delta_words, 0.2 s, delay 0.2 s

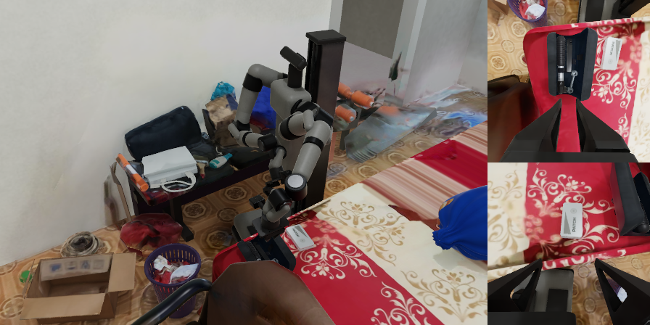R 166 1091 1329, 29 74 -61, -90 1 -43, 89. L 85 994 1022, 2 96 26, 89 -14 44, 24. Camera 1386, 0 56 83, 100 0 0

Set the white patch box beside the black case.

done
